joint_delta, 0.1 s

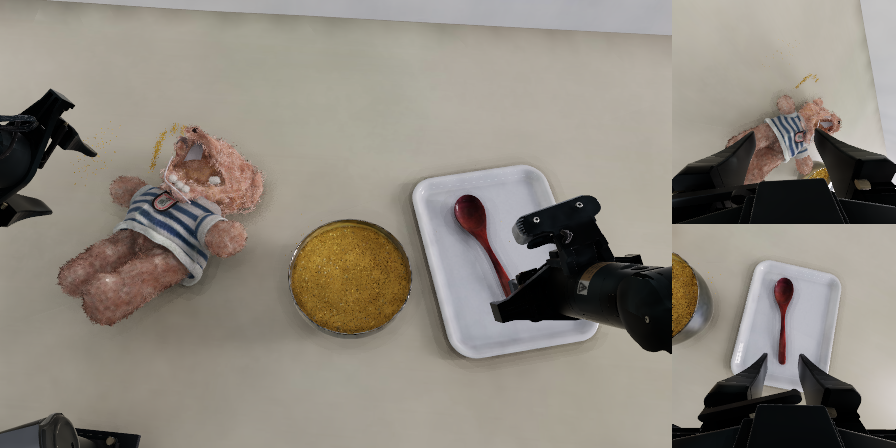R joints 21 77 -28 4 19 -7, 249 -194 93, 39 17 -91, 41 -91 1, 38. L joints 23 83 -53 -22 53 -18, 294 353 162, 31 -20 -93, 75 -55 37, 75. Camera 1 13 706, 44 4 -90, 10 -100 0

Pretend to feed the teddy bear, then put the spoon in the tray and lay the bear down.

R505549476506506491499 L512553462476529494500
